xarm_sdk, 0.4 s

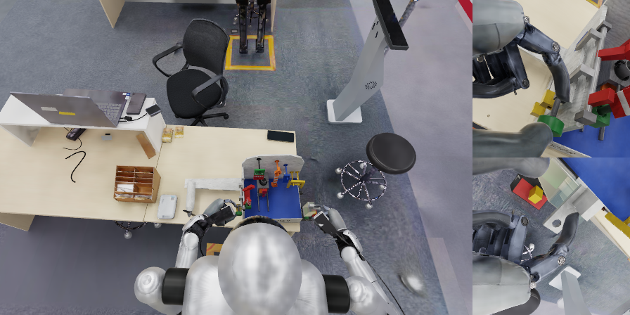R 320 -283 182, 23 70 -67, 97 -22 9, 43, tips 48 117 110, 43 170 116, 15 109 55, -1 115 59, -24 114 57. L 300 73 246, -1 -83 -56, -100 3 -3, 27, tips 41 -121 91, 44 -145 128, 17 -105 64, 1 -110 63, -23 -110 63. Camera -19 39 1316, 47 3 -88, 4 -100 -1
right.set_servo_cartesian([320.4, -283.4, 181.8, 172.4, -47.2, 82.5])
right.set_gripper_position(373)
right.move_thumb(47.7, 117.2, 110.3)
right.move_index(42.8, 170.3, 116.5)
right.move_middle(15.4, 108.9, 54.8)
right.move_ring(-0.7, 115.3, 59.3)
right.move_little(-24.3, 113.9, 57.2)
left.set_servo_cartesian([300.4, 73.2, 246.2, -176.8, -56.0, -94.6])
left.set_gripper_position(250)
left.move_thumb(41.1, -120.6, 90.9)
left.move_index(43.6, -144.7, 127.9)
left.move_middle(16.8, -105.2, 63.9)
left.move_ring(1.2, -109.9, 63.2)
left.move_little(-22.5, -110.1, 62.6)

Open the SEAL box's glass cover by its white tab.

right.set_servo_cartesian([319.2, -272.4, 184.1, 172.4, -47.1, 83.0])
right.set_gripper_position(411)
right.move_thumb(47.6, 117.7, 109.9)
right.move_ring(-0.7, 115.4, 59.2)
left.set_servo_cartesian([300.5, 73.4, 246.2, -176.8, -55.9, -94.5])
left.set_gripper_position(279)
left.move_thumb(40.9, -120.9, 90.2)
left.move_index(43.6, -144.1, 127.8)
